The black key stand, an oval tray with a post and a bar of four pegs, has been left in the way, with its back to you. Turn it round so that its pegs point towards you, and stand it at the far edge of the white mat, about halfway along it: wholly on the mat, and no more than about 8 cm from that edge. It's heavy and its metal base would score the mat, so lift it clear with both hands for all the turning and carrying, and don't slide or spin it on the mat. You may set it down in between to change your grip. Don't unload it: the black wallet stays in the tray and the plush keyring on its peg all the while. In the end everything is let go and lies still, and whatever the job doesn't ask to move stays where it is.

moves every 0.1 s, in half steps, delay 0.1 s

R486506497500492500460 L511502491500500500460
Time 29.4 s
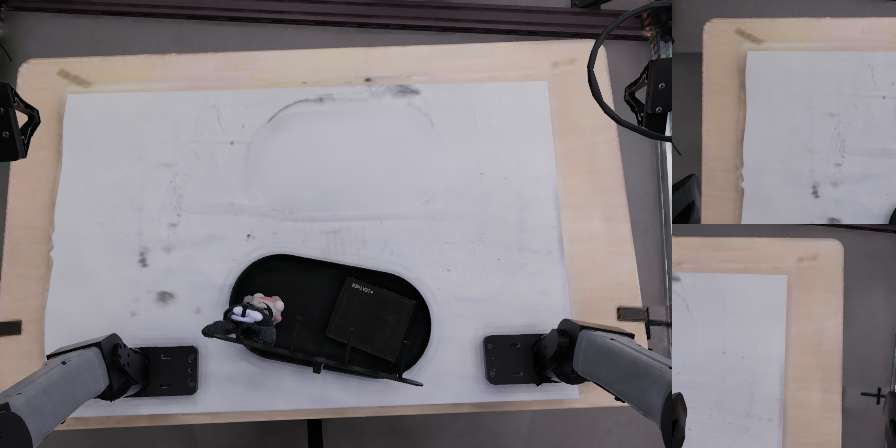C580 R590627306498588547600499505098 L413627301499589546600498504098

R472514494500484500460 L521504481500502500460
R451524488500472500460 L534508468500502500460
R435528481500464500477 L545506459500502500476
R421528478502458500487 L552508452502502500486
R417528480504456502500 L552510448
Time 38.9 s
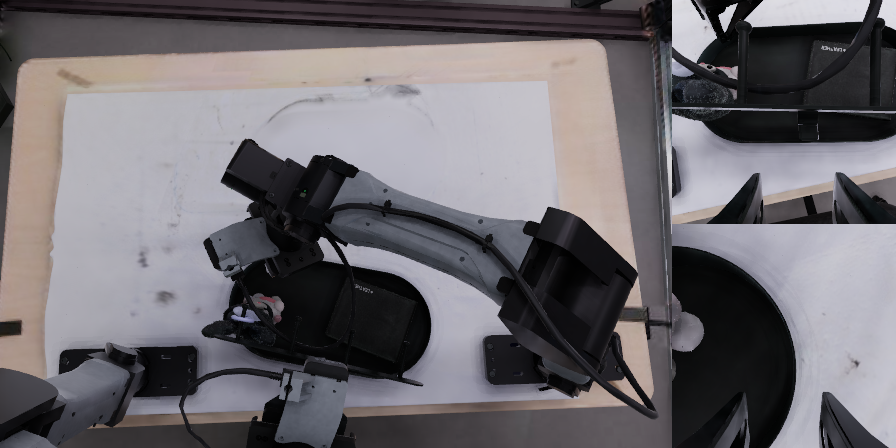C580 R476689270460589477454503589037 L493659231503585553598508482036

R476532504504506504500 L527532516495502484500
R479528507504506502500 L529526512495502484500
R484526505504506502500 L525524512495502484500
R488524505504506500500 L523520512495502486500
R492518505504504500500 L522512508495502486500
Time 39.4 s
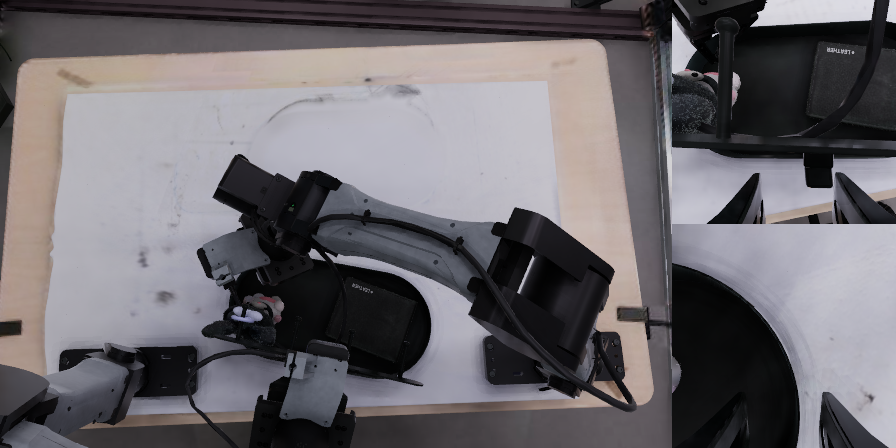C580 R473694269459588477455503589037 L493665234504585552598507482036

R493518508504504500500 L522510508495502486500
R493518508504506500500 L521512510495502486500
R491518507504506500500 L517514511497500488500
R494518506504504500500 L519512509497500488500
R496518506504504500500 L520510505497502488500
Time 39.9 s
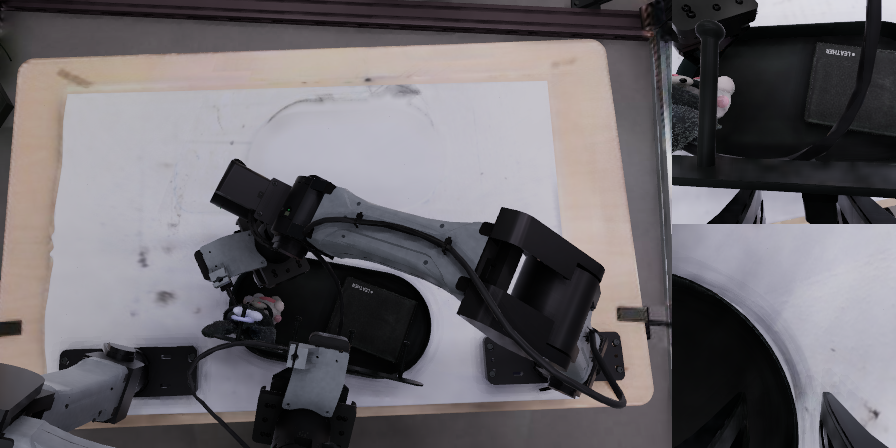C580 R471697269458588476455503589037 L494667236504585552598506482036

R497514508504504500500 L518506505497502488500
R497510508504504500500 L516504505497500488500
R499508508504504498500 L516502503497500488500
R499506508504504498500 L516502503497500488500
R500506506504504498500 L514502503497500490500
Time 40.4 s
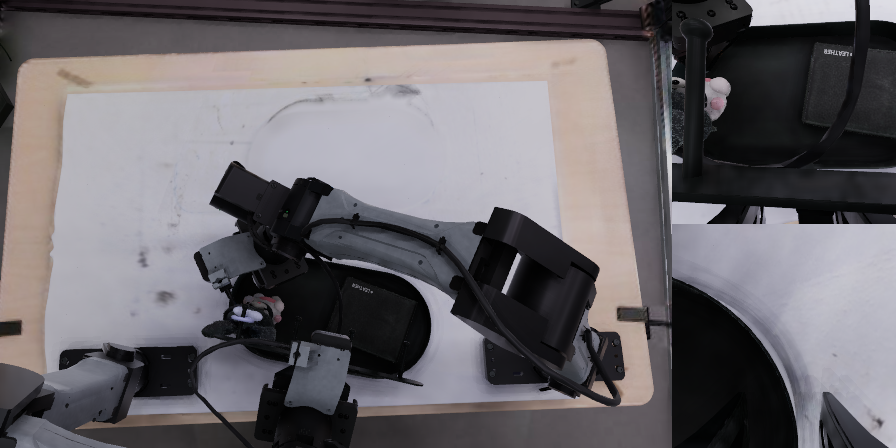C580 R471698269458588476455502589037 L495668236505585552598505481036

R499506508504504500500 L514502503497500490500
R499504508504506500500 L514502503497500490500
R499506510504506500500 L514502503497500490500
R501506508504506498500 L514500503497500490500
R501506508504504498500 L514500503497500490500
R501506508504504498500 L512500503497500490500
R501506508504504498500 L510500501497500490500
R501506508504504498500 L510500501499500492500
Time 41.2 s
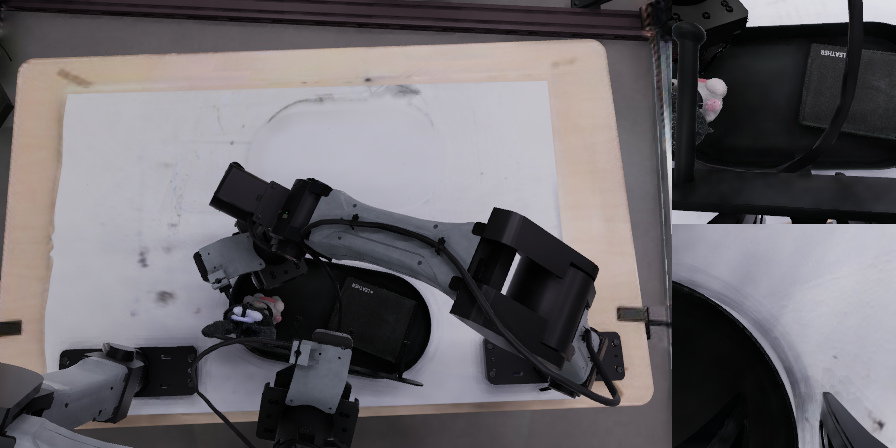C580 R471698269458588476455502589037 L495668236506586551598504482036

R501506508504504498500 L510500501499500492500
R501506508 L510500501499500492500
R502504506 L510500501499500492500
R502504504 L510500501499500492500
L510500501499500492500
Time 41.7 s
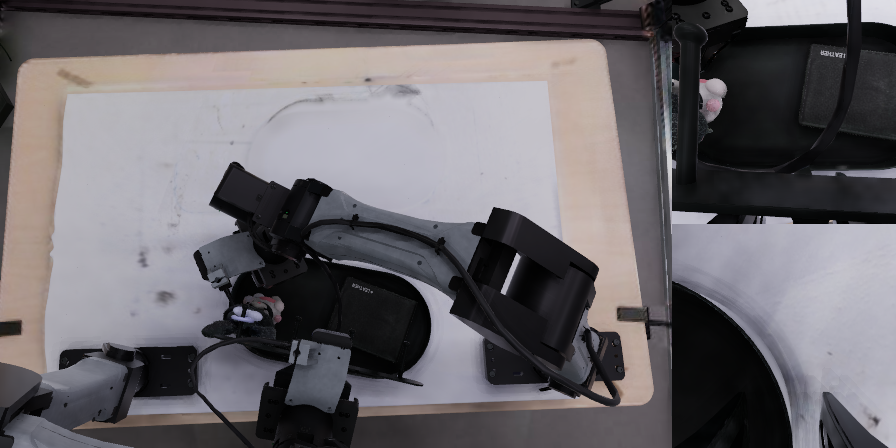C580 R471698269458588478456501590037 L495668236506586551598504482036

L510500501499500492500
L508500501498500494500
L506500500
L504500502
hold
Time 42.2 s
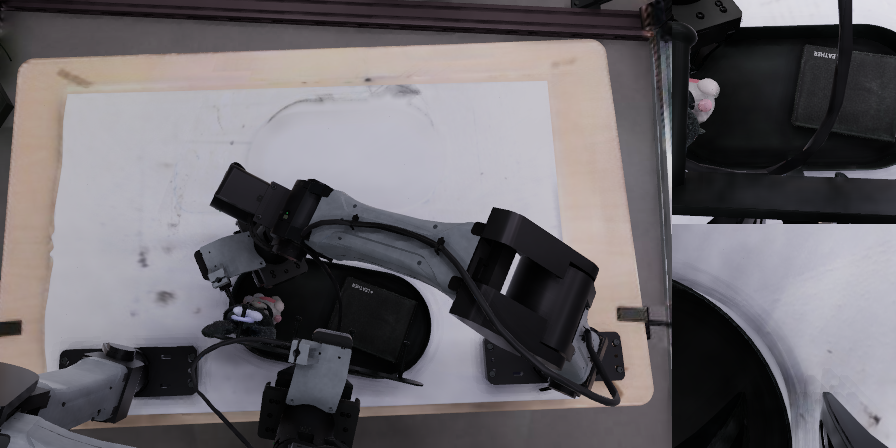C580 R471698270458588479457501590037 L496668236509586551598501482036

hold
hold
hold
R500500500500500500463 L500500500500500500463
R500500500500500500463 L500500500500500500463
R500500500500500500486 L500500500500500500486
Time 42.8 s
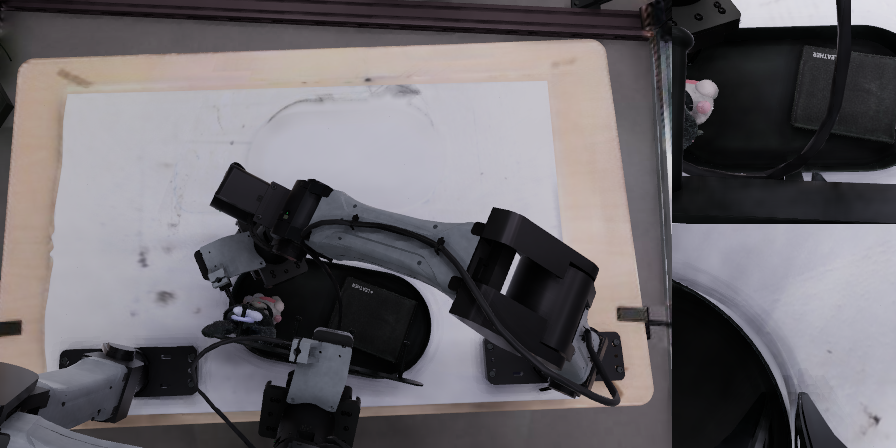C580 R471698270458588479455500589005 L496668236509586551598501482010

L500500500500502500490
L500500500500502500490
L500500500500502500490
R502482502498506498496 L500484500
R504466504498508498496 L500468500500504500490
